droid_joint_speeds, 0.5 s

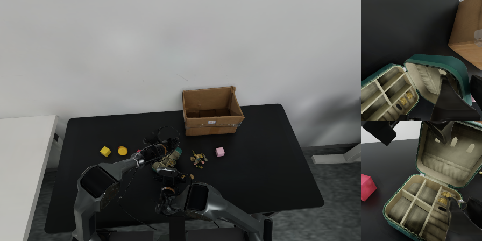R joints 71 139 -67 90 -65 -25, 310 10 52, 90 -13 -42, -15 -99 -1, 18. L joints -36 114 -66 35 8 -101, 392 9 122, 54 -34 -77, 32 -76 56, 31. Camera -80 -5 1050, 55 -4 -83, -5 -100 1

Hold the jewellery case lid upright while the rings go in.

[0.00, 0.00, 0.00, 0.00, 0.00, 0.00, 0.86, 0.00, 0.00, 0.01, -0.03, 0.00, 0.04, 0.64]
